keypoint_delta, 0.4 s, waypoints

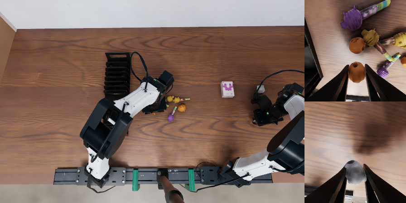R 464 855 213, -2 100 -2, 98 2 17, 30. L -3 851 264, 0 100 -1, 99 1 14, 34. Camera 899, -1 94 34, 100 1 0

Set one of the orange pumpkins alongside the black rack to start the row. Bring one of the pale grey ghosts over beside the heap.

R476482495508502505499500503 L493483497497500501506501503
